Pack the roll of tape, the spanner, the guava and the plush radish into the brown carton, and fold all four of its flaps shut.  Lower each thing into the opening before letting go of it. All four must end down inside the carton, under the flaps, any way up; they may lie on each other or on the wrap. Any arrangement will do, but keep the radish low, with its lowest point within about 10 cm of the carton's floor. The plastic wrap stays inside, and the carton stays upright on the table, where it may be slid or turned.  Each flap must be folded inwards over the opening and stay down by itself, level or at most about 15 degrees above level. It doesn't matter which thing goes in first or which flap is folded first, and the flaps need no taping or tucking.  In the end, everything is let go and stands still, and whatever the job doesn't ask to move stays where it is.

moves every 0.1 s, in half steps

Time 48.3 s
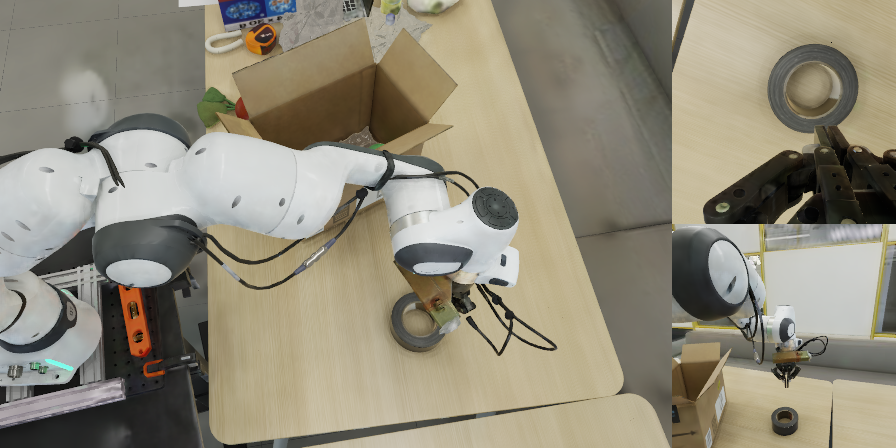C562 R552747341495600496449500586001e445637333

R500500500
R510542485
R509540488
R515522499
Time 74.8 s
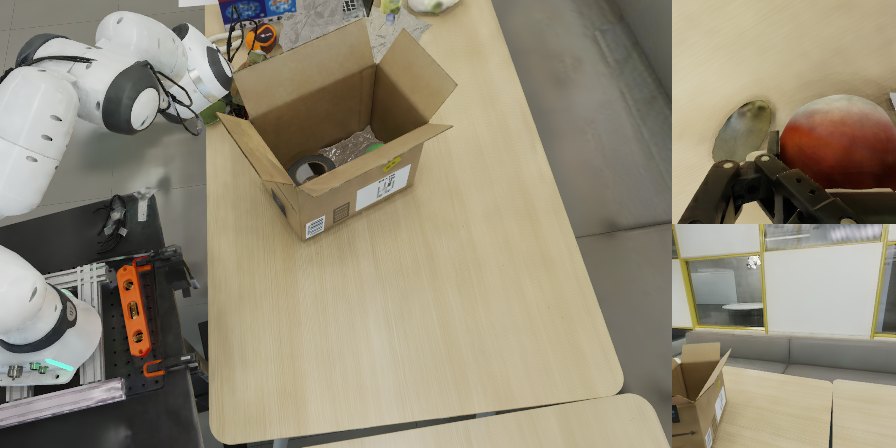C562 R447795491537592513470526408068e406660397

R511516508500500496460
R506514503501502497460
R505514502
R504514498
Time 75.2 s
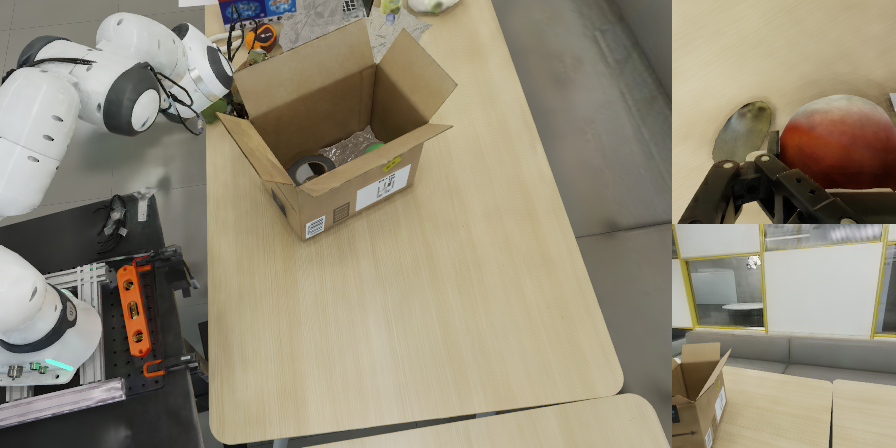C562 R448795492538591513470526408068e406661397

R504514498
R504514498
R501514497
R501514497
R501514497
R501514497
R501514497
R501514497
R501514497
R501514497
R501490497
R499468498500504500490
R493428504503516505490
R487390509506526511490
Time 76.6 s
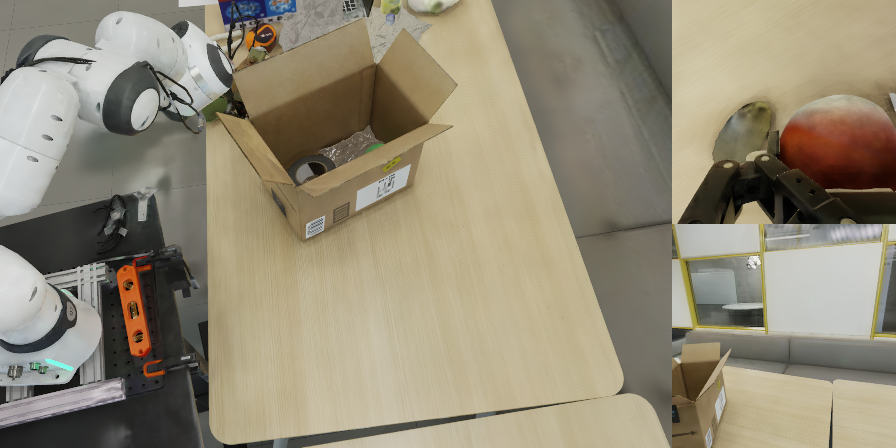C562 R448792493539591514469527409068e406659396

R477344512508538519490
R470312507508544523490
R470296491507548526490
R470292475507550526490
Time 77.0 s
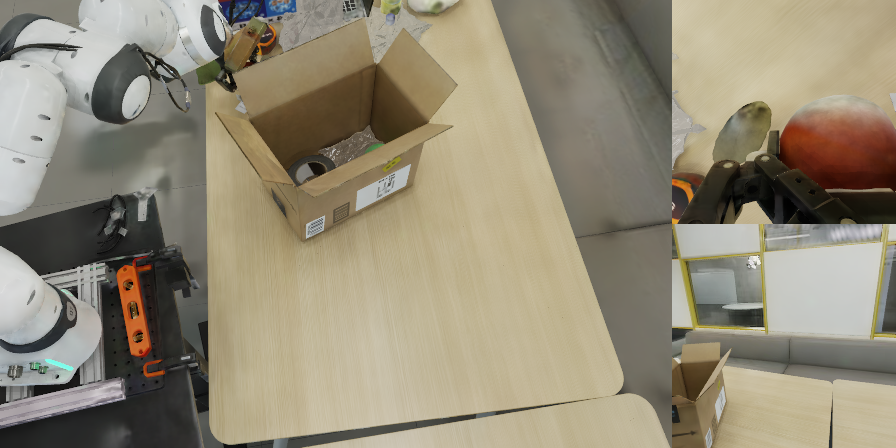C562 R447769500534593512449529419068e406647393

R477296458505552527490
R479302445505554527490
R489308431504558528490
R496312422503560526490
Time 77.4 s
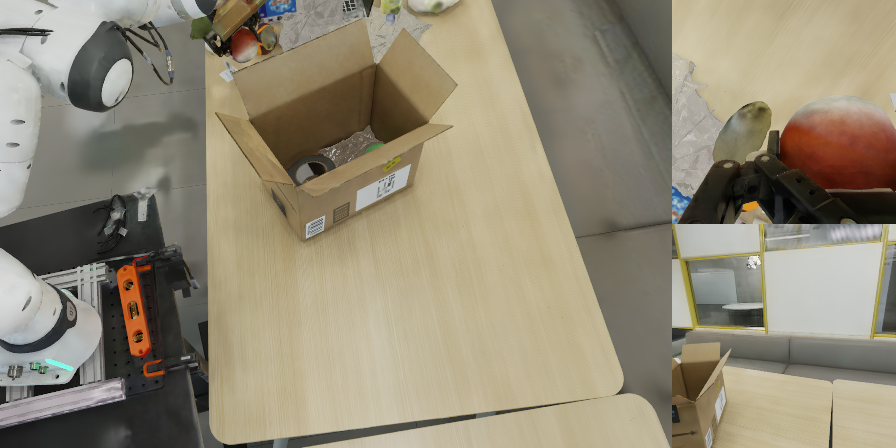C562 R448741497525596508427525436068e406631385

R508318407503562526490
R515324398501564527490
R527338383501568527490
R536350373499572528490
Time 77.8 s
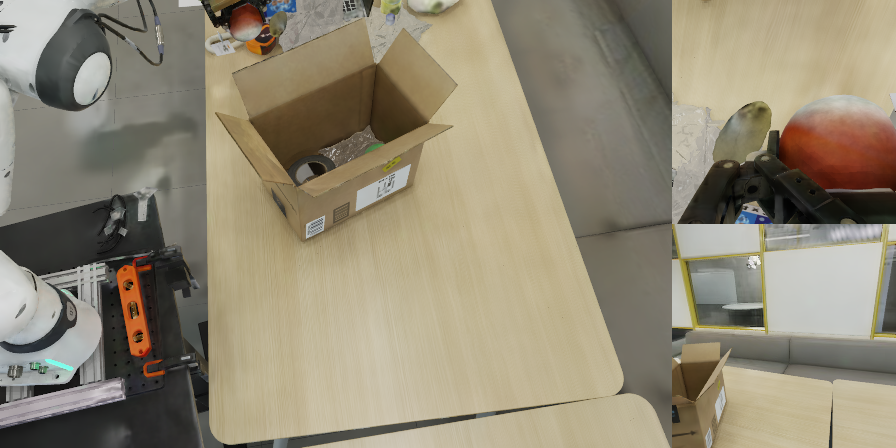C562 R455715486516599503409516462068e405618375

R545370361498576526490
R552386353496578527490
R561414344494582526490
R567434338491584525490
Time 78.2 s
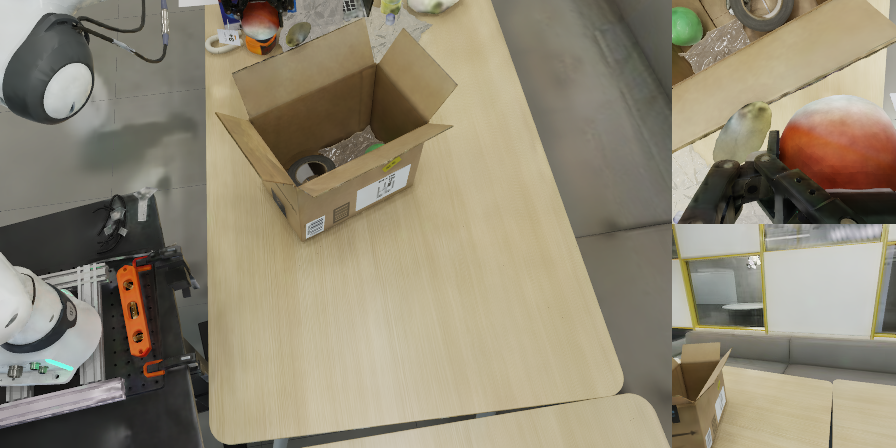C562 R467699467503600497400503500068e407611366

R570468336488588525490
R571494338486590524490
R565530348481594524490
R562558359478594523490
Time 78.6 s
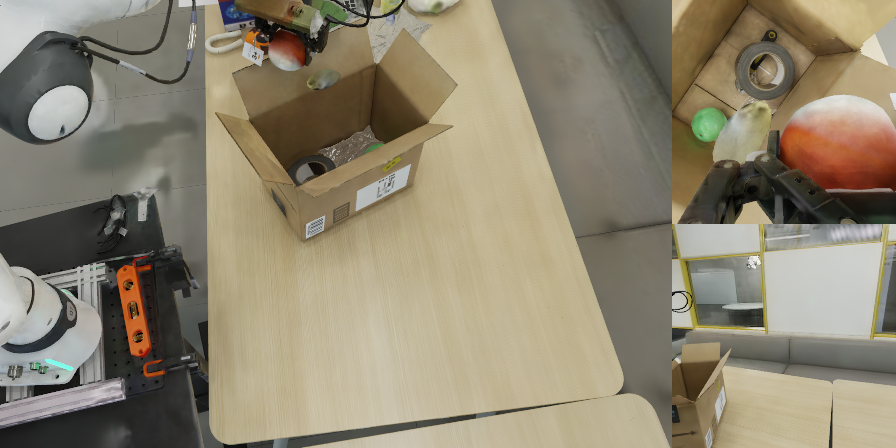C562 R481699443490599490410495543068e411610360

R546586388477592521490
R535608415477588520490
R516602450477578517490
R505586477479568516490
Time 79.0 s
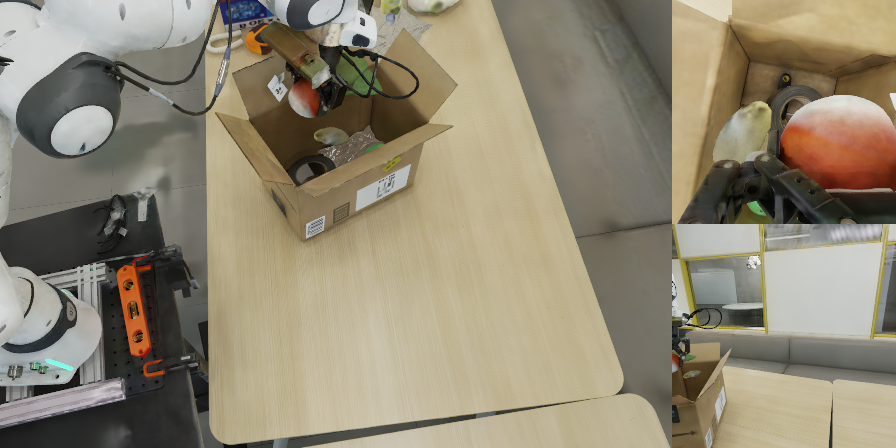C562 R488715428478596485435497576068e418615360

R496550497483550511490
R495522507489536508490
R494500510494522506490
R491488509497514504490
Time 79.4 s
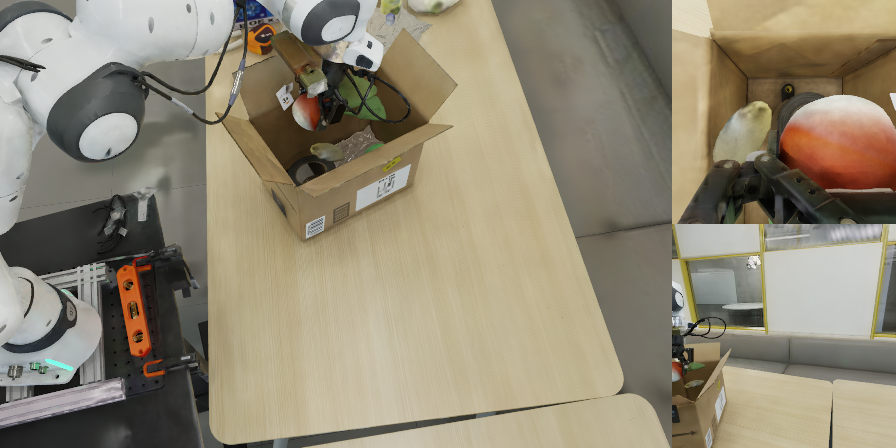C562 R489722428472595483447500585068e422621363

R490484507499510503490
R489484504499508503490
R490486503500506504490
R489486501500506504490
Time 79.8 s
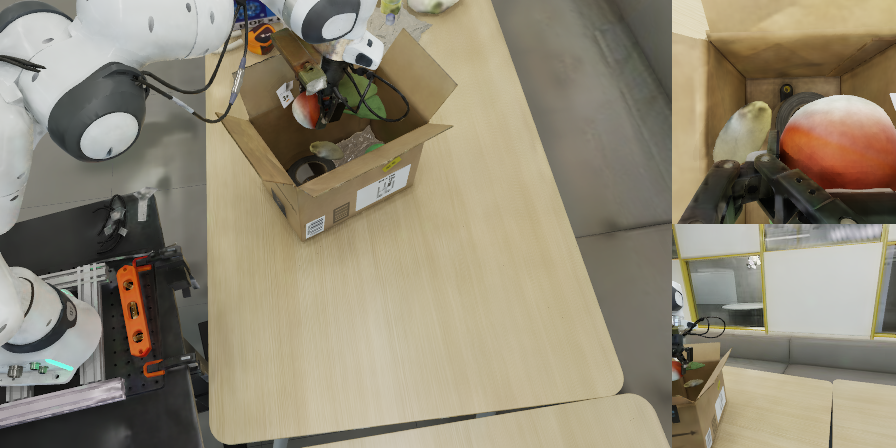C562 R488721429472594483449500586068e422621363

R491488500499506503490
R496492500
R496496500
R497496499
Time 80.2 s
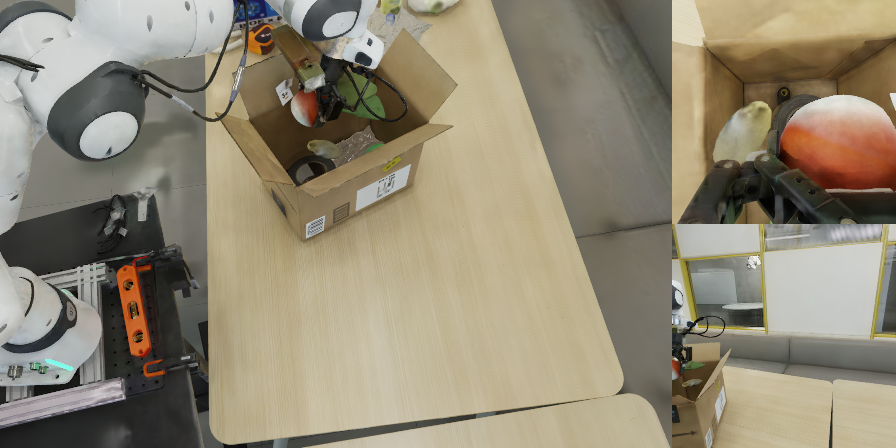C562 R488720429470594484451499587068e422621363

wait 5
R499522498
R499546498
R499588498
R503628501
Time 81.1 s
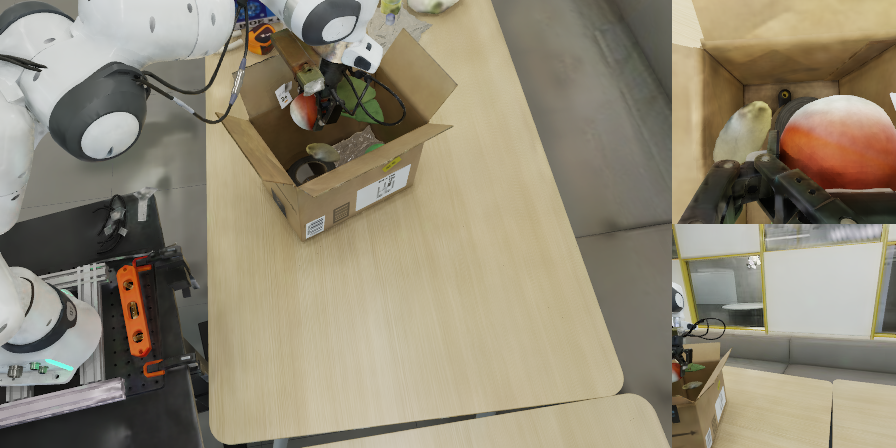C562 R487724428470594483451500587068e423622364

R505668504
R506690503
R506700503
R507700505
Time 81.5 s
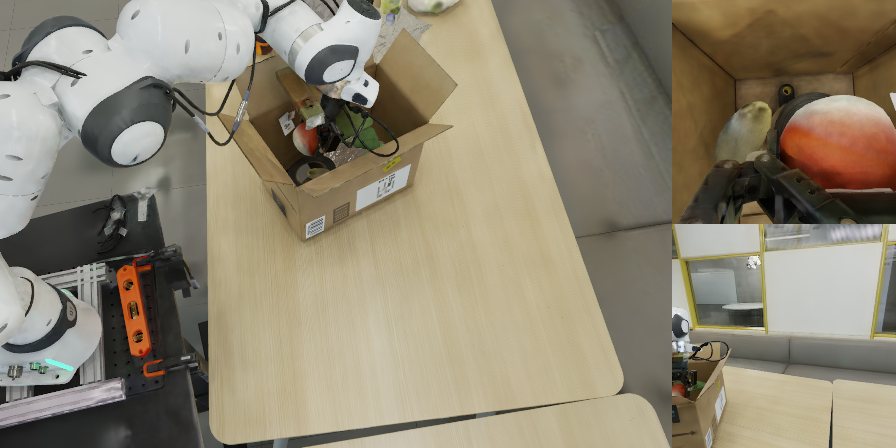C562 R487749428469594483452500588068e427631368

R507682505
R509662509
R513628511503496496490
R517602514504496495490
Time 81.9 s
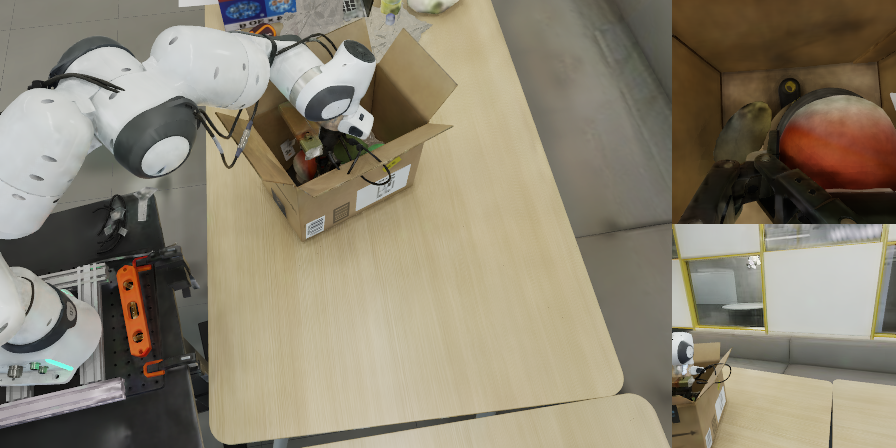C562 R486772427469593483453500588068e431643371

R517576514504496495490
R516562512504494495490
R515542510503494496490
R514534508503494496490
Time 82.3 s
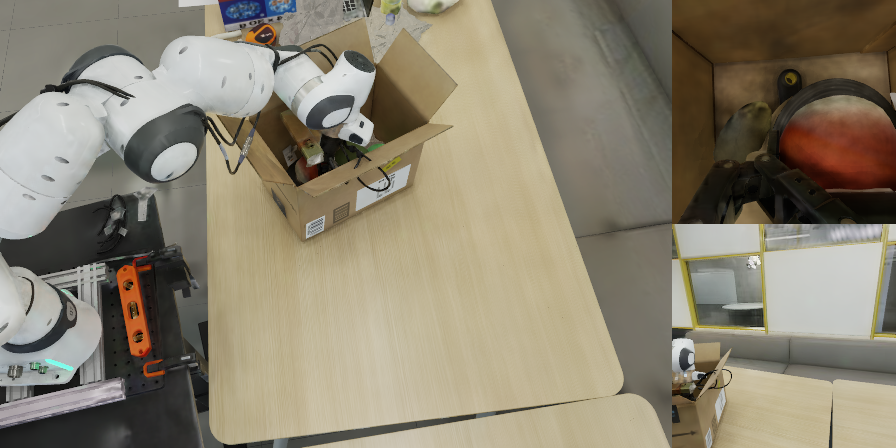C562 R487777428469594483453500588068e432647372

R511532508503494496516
R511530508503494496516
R510530506503494496516
R510528506504494498511
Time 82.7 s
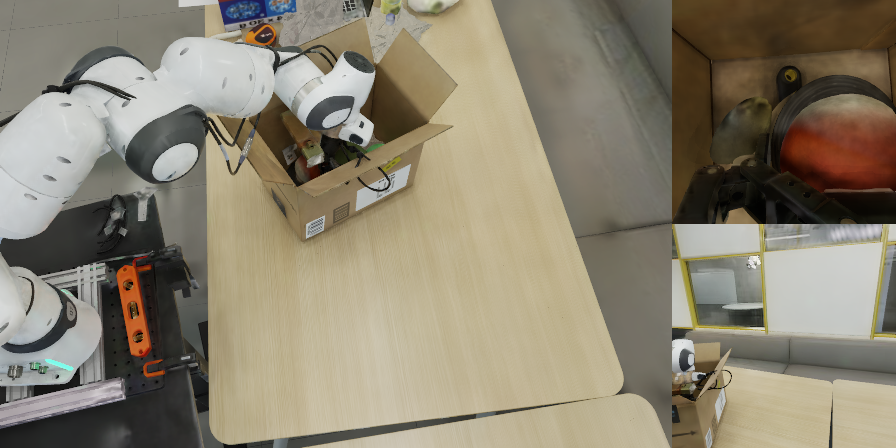C562 R487779429470594484453500588083e432648373

R509524504
R508514502
R507504501
R504496500
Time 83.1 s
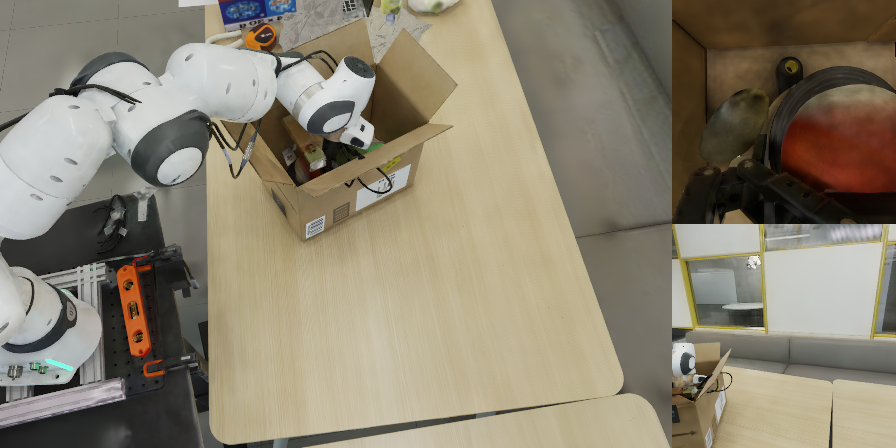C562 R488782429470594484451499587084e433651373

R504492498
R501492497
R497494495
R495496496
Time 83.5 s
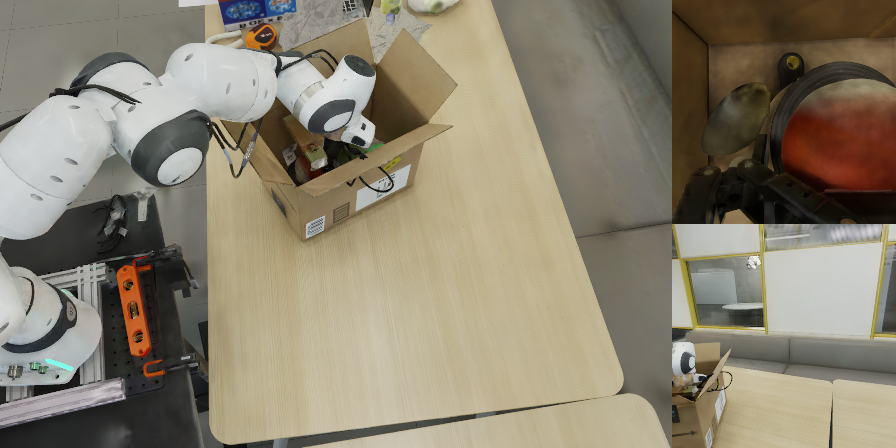C562 R489782429471594484451499587084e433651373

R495496496
R495496496
R495496496
R495496496
R495496496
R494496497
R494496497
R494496497
R495496498
R495496498
R496496500
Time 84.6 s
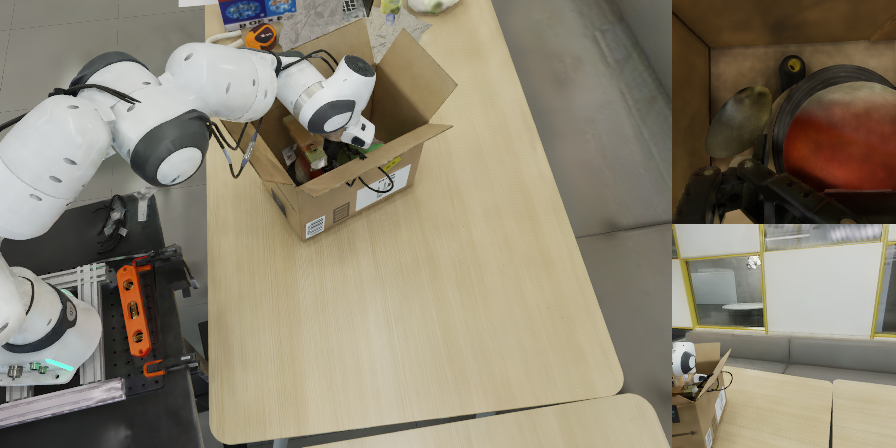C562 R488781429471594484451499587084e433651373

hold
hold
hold
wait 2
R500478500
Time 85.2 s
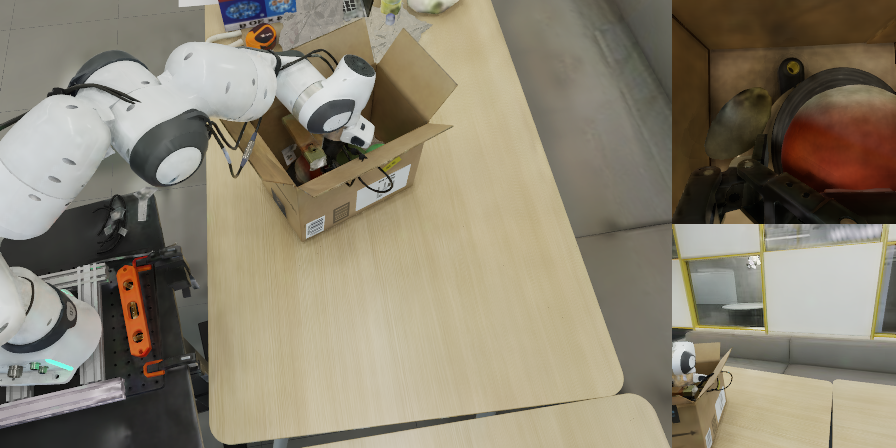C562 R488781429470594484451499587084e433650373

R500454500
R500414500
R500380500
R499344498499502498460
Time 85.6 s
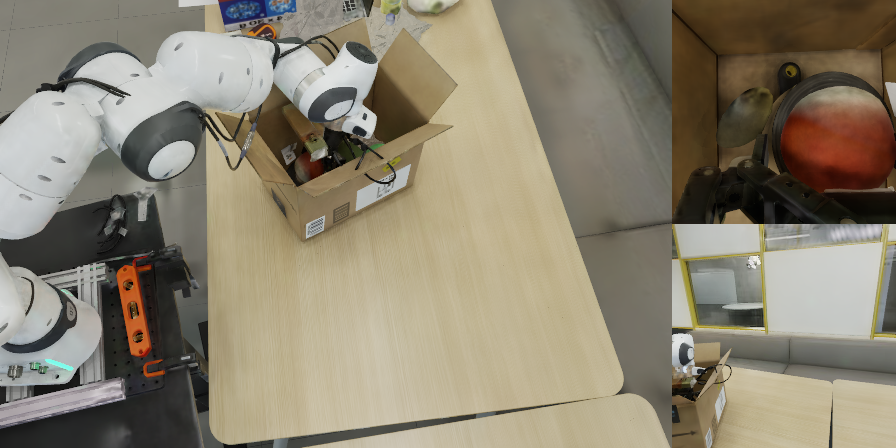C562 R489770429470594484450499587083e431644371

R495320496499502498460
R498318496503502496460
R504326498503502494460
R532340505507504487460
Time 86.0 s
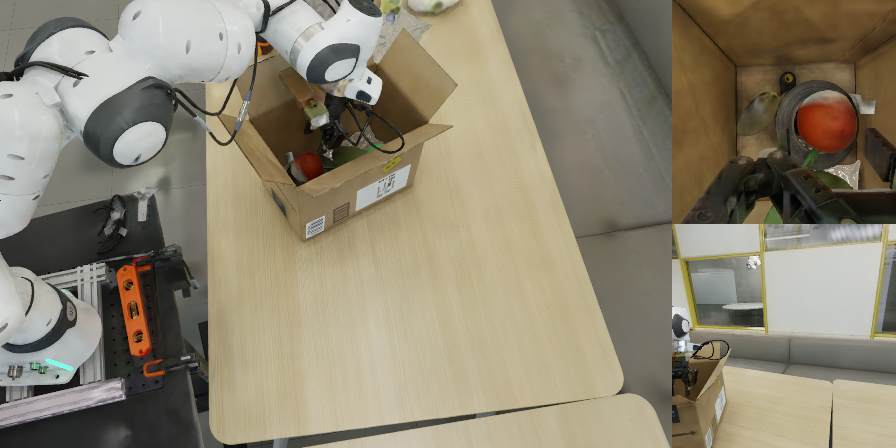C562 R490742430473595485450499586050e426629367

R561350512511504483460
R600364521514504476460
R629374528517502473463
R653390538520500466472
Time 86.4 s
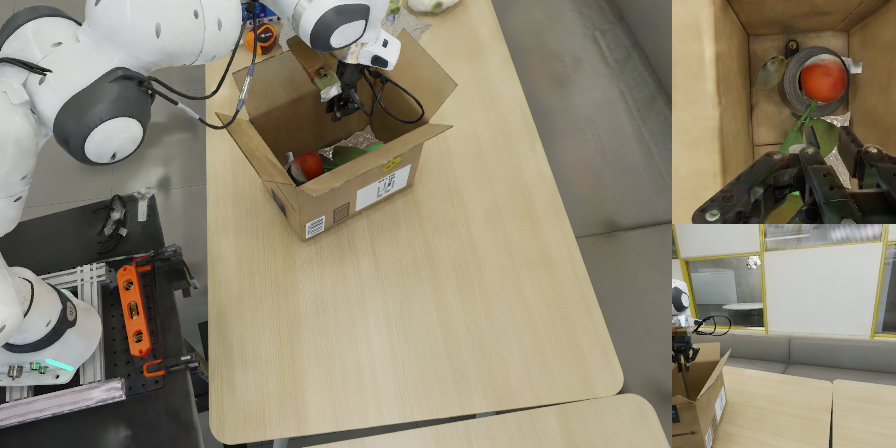C562 R503720431484598492451499587015e424622363

R668404545524498460481
R673426554531498449490
R674444560535496440500
R662466560541496430500
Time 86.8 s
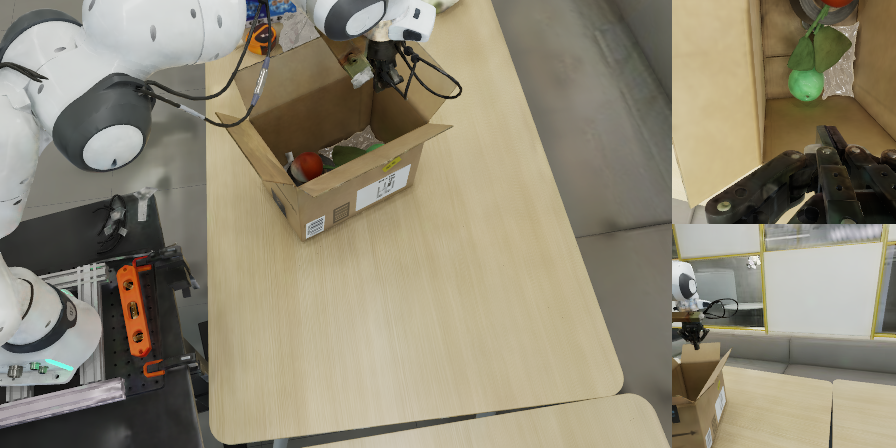C562 R527706438510599508451497587000e425622361

R648476554543496424500
R640490549540496428500
R635496543537496434500
R645514549529496445500
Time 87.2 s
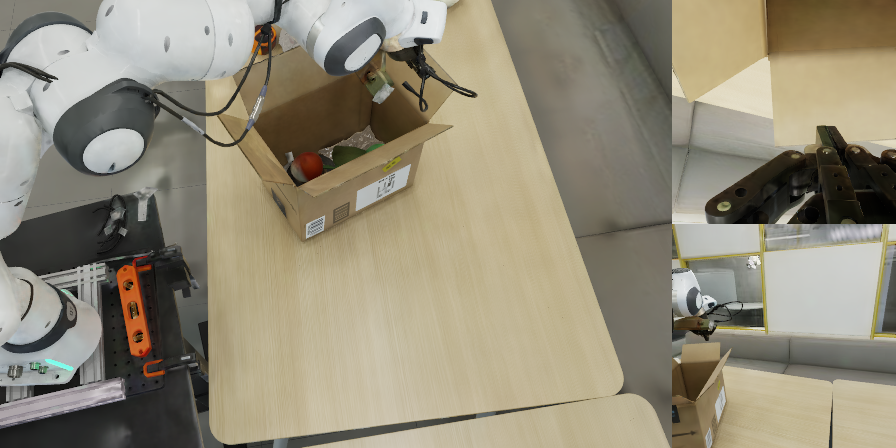C562 R548704445542586528450496586000e427624361

R661536558524496453500
R654558564518498463500
R643570570513498470500
R609566561511498478500
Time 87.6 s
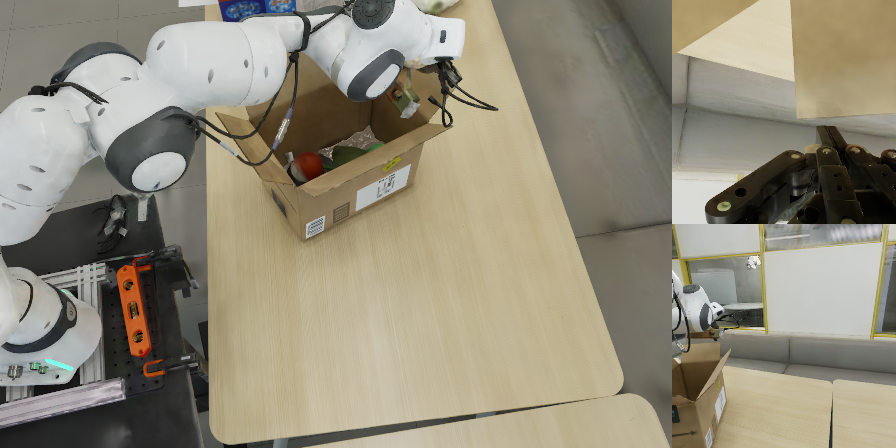C562 R565711450554577535450496586000e435639364

R579554553508496482500
R540542531506496485500
R509534513504496486500
R488508502501496490500
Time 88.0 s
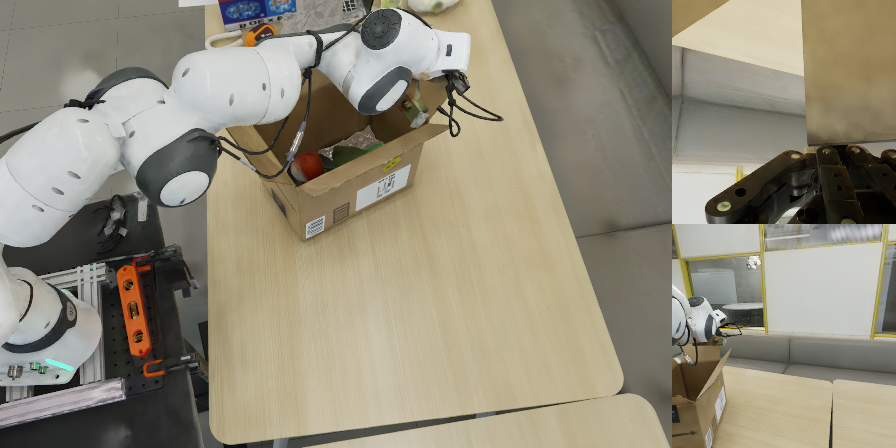C562 R570718453557573537449496586000e438651366

R473490492499496494500
R454480482494498501500
R436474474490498507500
R412476464485498515500
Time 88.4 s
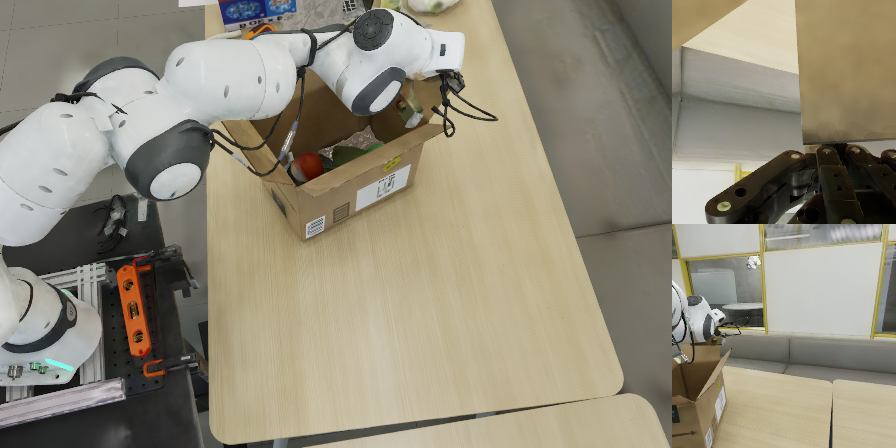C562 R566715451557574537449496586000e436644365

R394482455481498524500
R381500449477498529500
R375516445476500531500
R377538451475500534500
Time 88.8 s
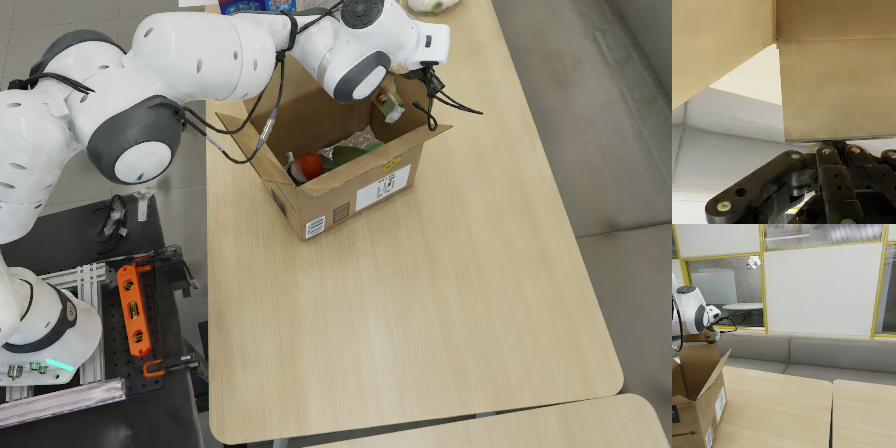C562 R552715446546584531448497585000e431631363

R385556456473502538500
R400576468473502542500
R419586480471502543500
R444586494476502536500
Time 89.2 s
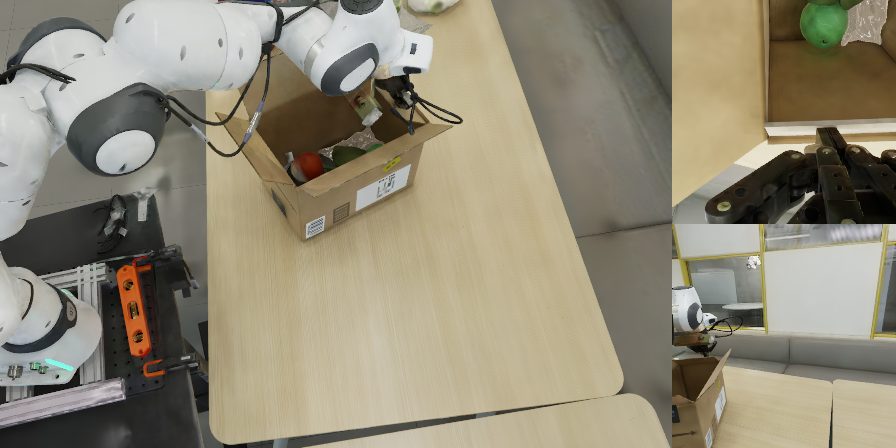C562 R536725440526595517448499585000e428626362

R468582508482504530500
R493572520490504519500
R507568526497504511500
R513548527
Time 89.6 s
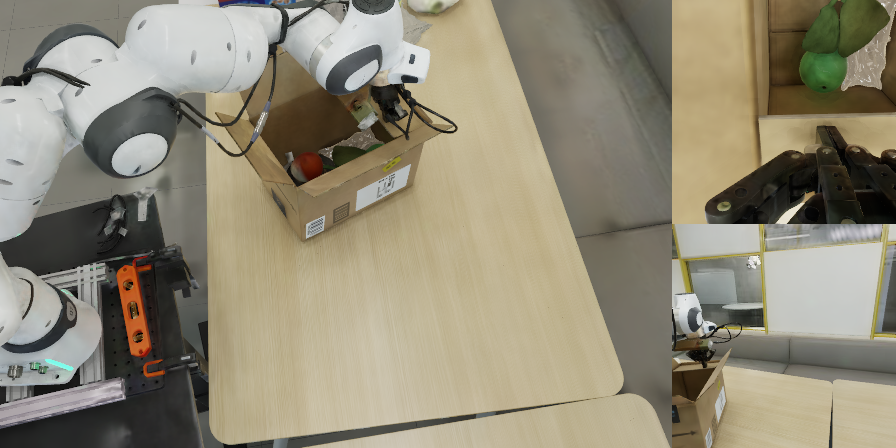C562 R531734438516598509448500585000e429631364

R514532526
R513516527
R513506527
R512504526
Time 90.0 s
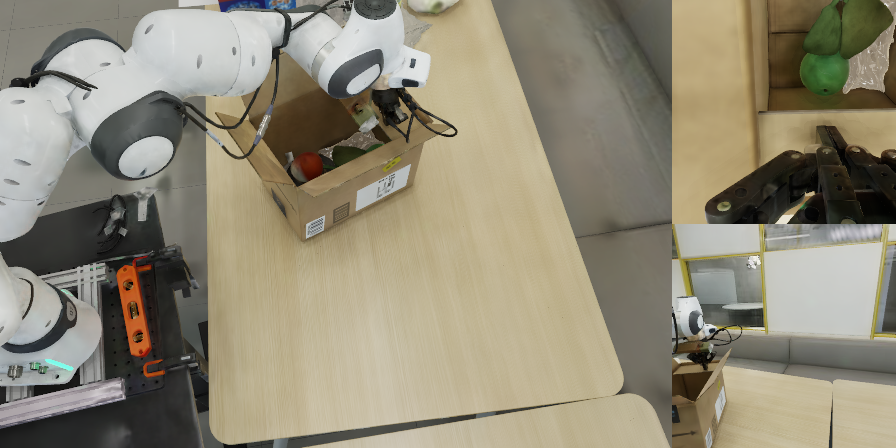C562 R531736438515598509448500586000e430633365

R511506524
R510506522
R510504518
R510500510
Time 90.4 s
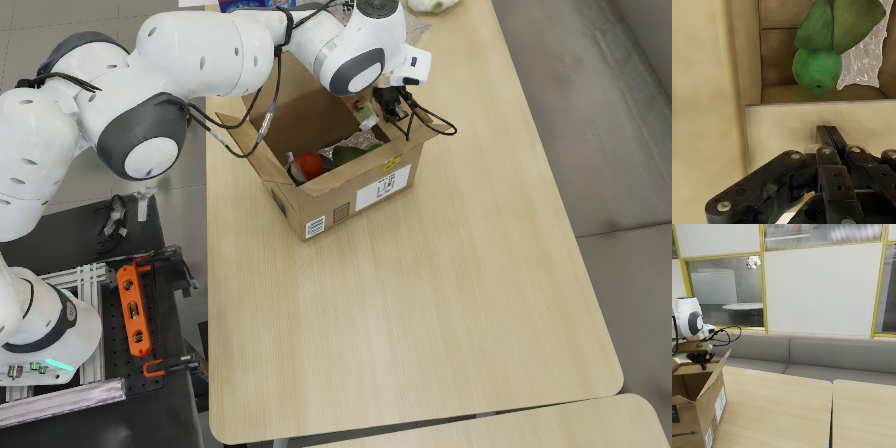C562 R532737441515598511449498586000e431635366

R508500502
R505500497
R502500495
R500500496
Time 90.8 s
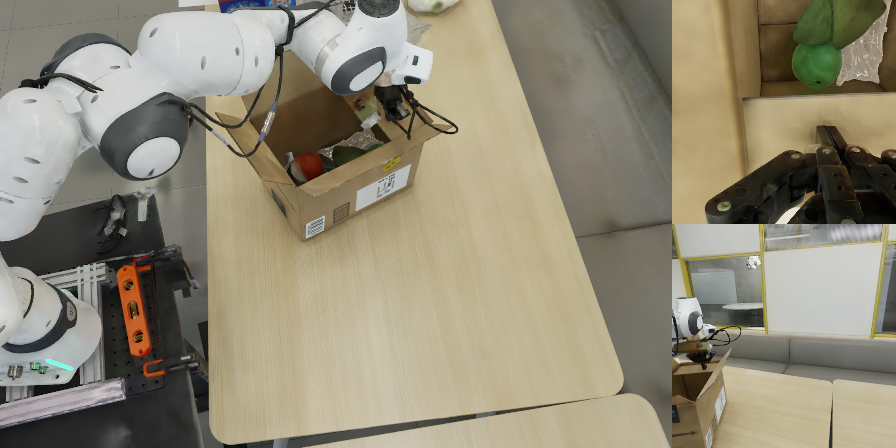C562 R533737442515598511449498586000e431636367

R500500496
R498500496
R498500496
R498500496
R498500496
R498500496
R498500496
R498500496
R498500496
R498500496
R498500496
R496500497
R496500497
R496500497
R496476497
R495452496
R479410486498498501500
R459374479
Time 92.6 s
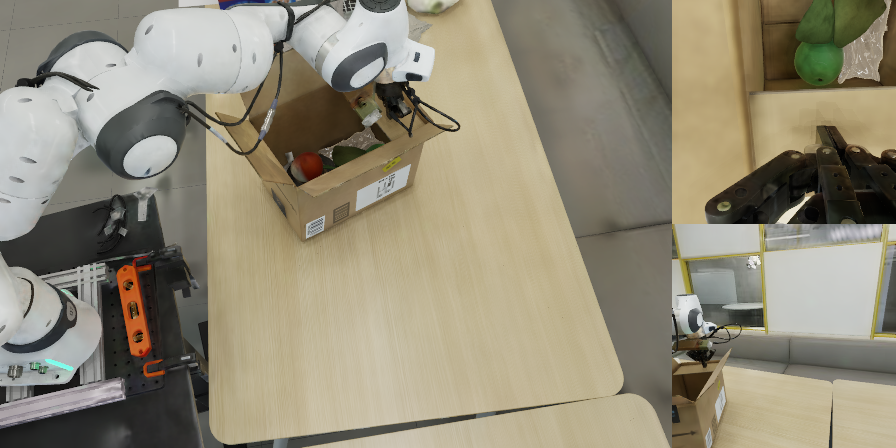C562 R533733441515598510450499586000e430633366

R423352460497498504500
R391344441496498505500
R359358424495498507500
R337376414495498507500
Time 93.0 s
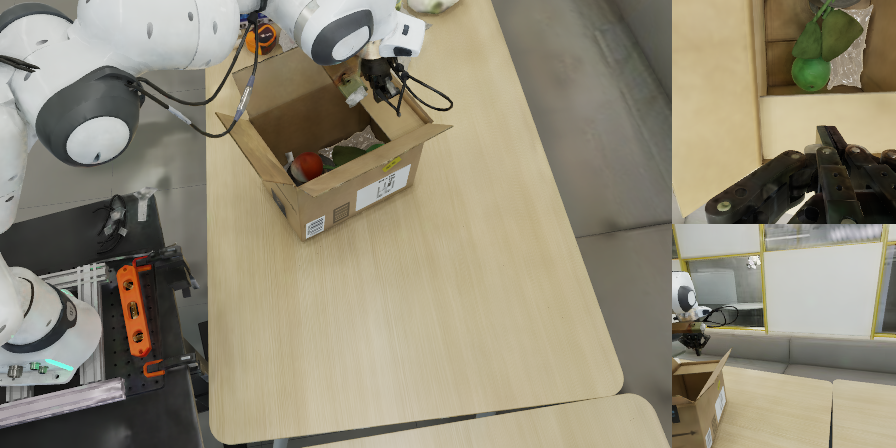C562 R522712435513599509449499586000e420617359

R320400404495500507500
R312418397497500506500
R307438396497500506500
R304450395
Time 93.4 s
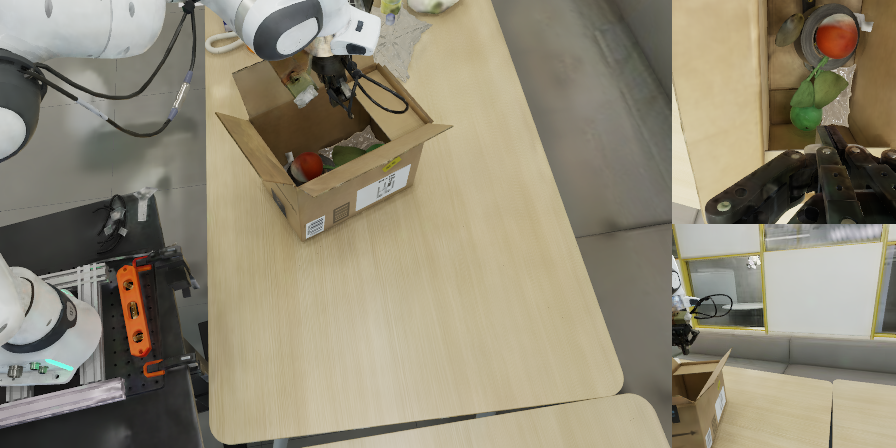C562 R499702421509599506449500586000e402600347

R305468397498502505500
R307482400
R312506406499502503500
R319526410499500503500
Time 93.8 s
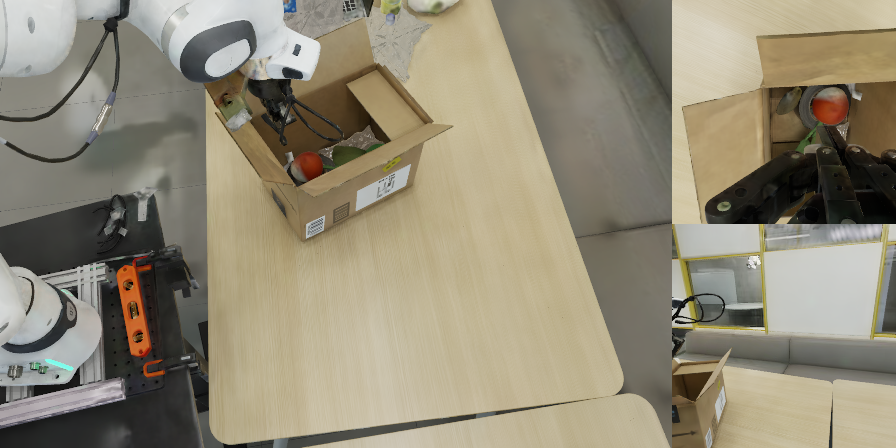C562 R472701405503600502449500586000e384591334

R340554423501500502500
R361576437501500502500
R403596460
R437606480500502500500
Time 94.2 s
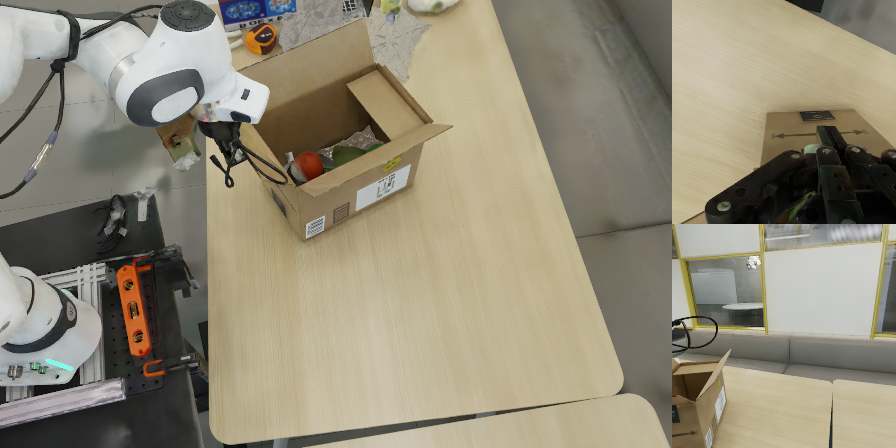C562 R452714394499600500449500586000e374590326

R470594500
R492578514
R524544535
R546516550
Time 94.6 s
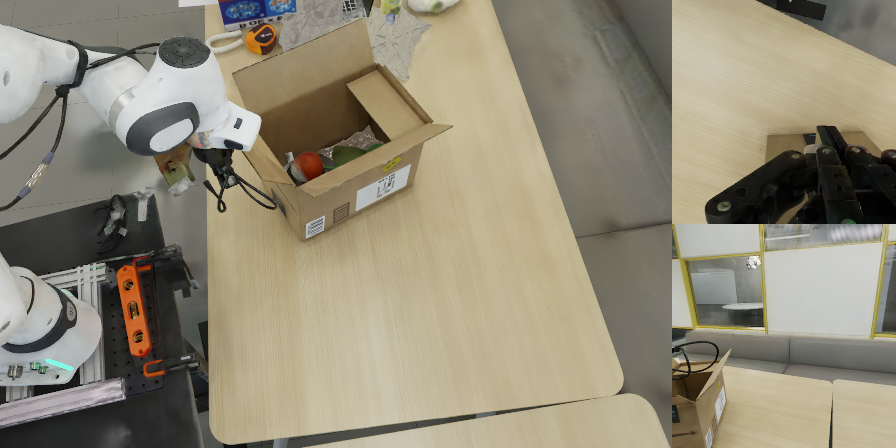C562 R448727391498600499449500586000e378590330

R562486560
R573464567
R589452575
R597448577
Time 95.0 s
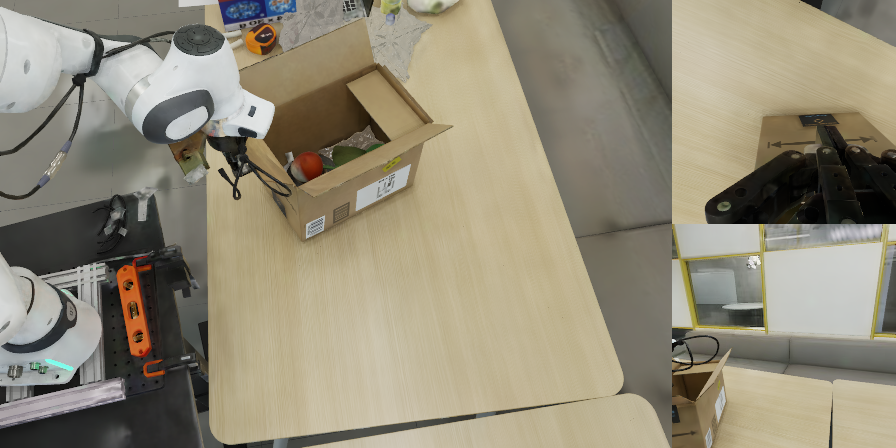C562 R455724398500600501449499586000e382591333

R603458580
R606470581
R602500583
R601524584
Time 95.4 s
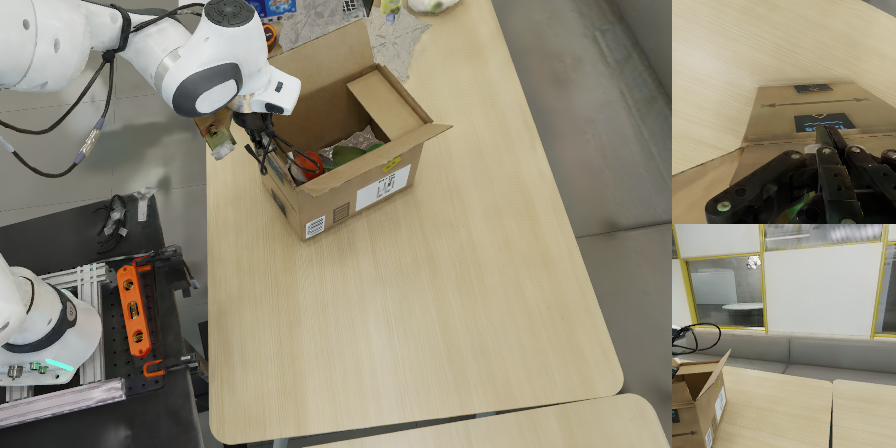C562 R467720407500600501450499587000e389593339

R592552582
R586570578
R573576567
R564576559
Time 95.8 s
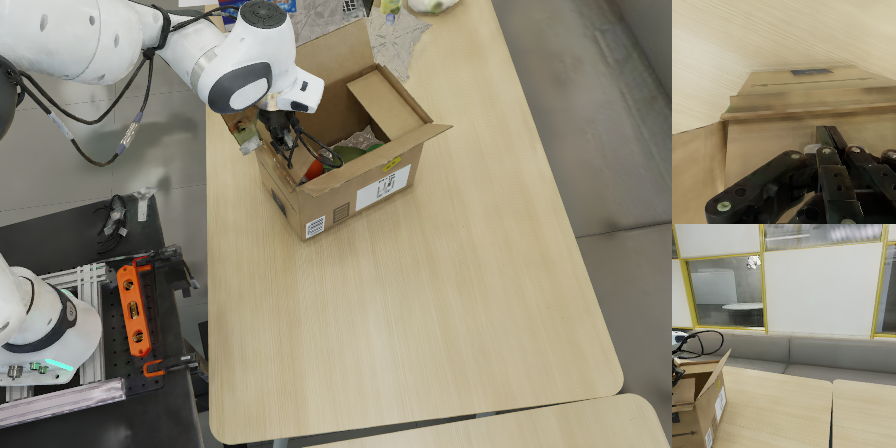C562 R474729414498600500450499587000e400599347

R551564547
R542552539
R534528534502498495500
R530510529501498493500
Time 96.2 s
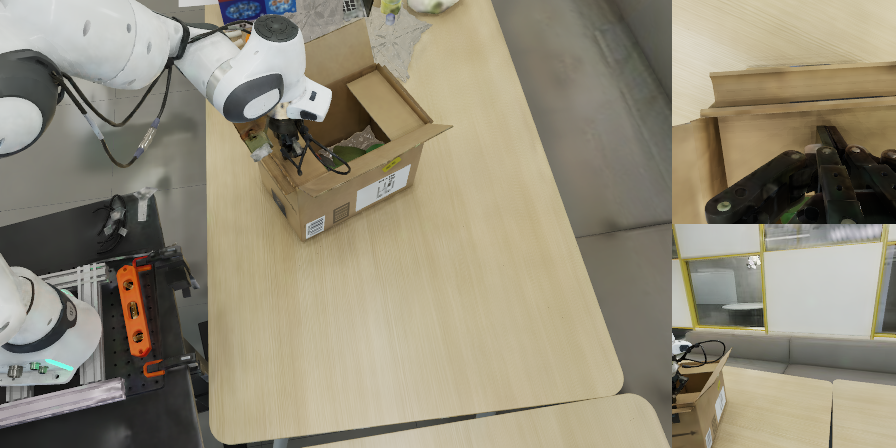C562 R477737416497600500450499586000e406603352

R529500528501498493500
R526500527501498493500
R525500525502498495500
R523500526502498495500
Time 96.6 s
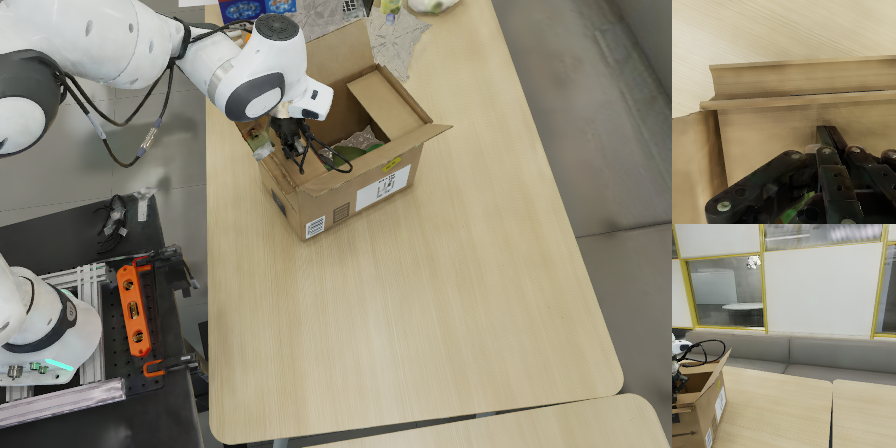C562 R478737417498600500449499586000e406603352

R520500523
R512500518
R506500511
R502500504
